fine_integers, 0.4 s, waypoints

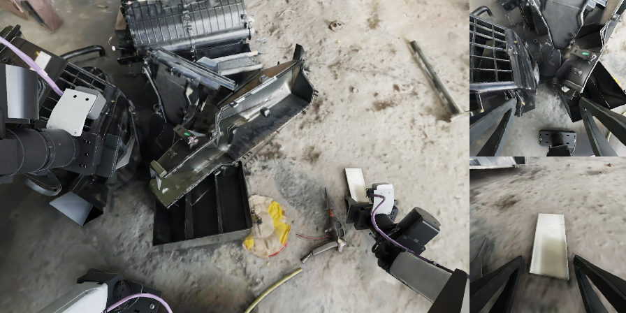R 417 -302 17, 75 30 -58, 37 -93 -1, 72. L 271 302 312, 48 3 -88, 2 -100 -2, 90. Camera 144 2 743, 38 10 -92, 28 -96 1
41705,-30248,1719,-26009,-4945,-13306,7244,27068,30200,31164,-30200,-282,-7765,8960

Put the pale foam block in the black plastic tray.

41792,-30266,1776,-26021,-4925,-13246,3268,27069,30198,31171,-30200,-282,-7770,8960
